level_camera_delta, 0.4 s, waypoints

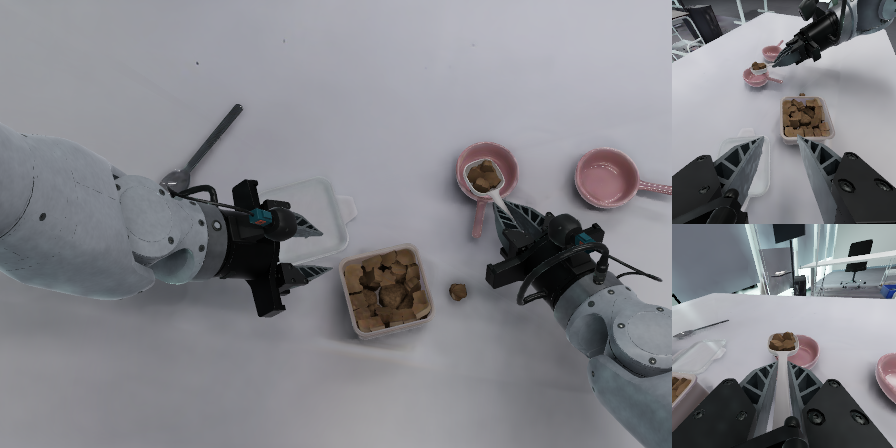R 193 914 324, -41 44 80, 91 15 38, 9. L -22 876 258, 69 71 16, 24 -1 -97, 39. Camera 978, 0 95 32, 100 0 0

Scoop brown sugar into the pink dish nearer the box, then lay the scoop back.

R495492505466518539491 L500500500500500500501
